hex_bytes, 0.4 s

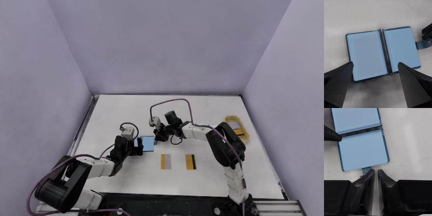R -43 823 490, -78 60 15, 21 2 98, 5. L -167 824 442, 24 51 83, 97 -15 -19, 90. Camera 857, -1 75 66, 100 1 0

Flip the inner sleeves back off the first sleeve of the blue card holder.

7F280280D800800800F3E800800800800800800022
